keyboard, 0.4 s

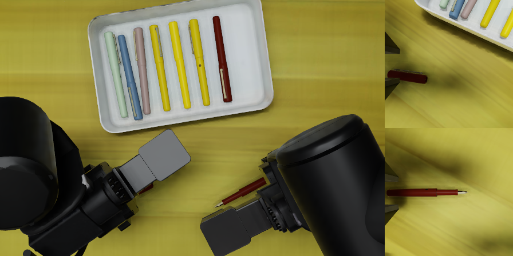R 119 654 -64, 0 100 0, -47 0 88, 31. L -123 648 -82, 1 100 -1, 57 -1 -82, 32. Camera 698, -2 100 2, 100 2 0

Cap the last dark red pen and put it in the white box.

L> a9 f3 s8 e3
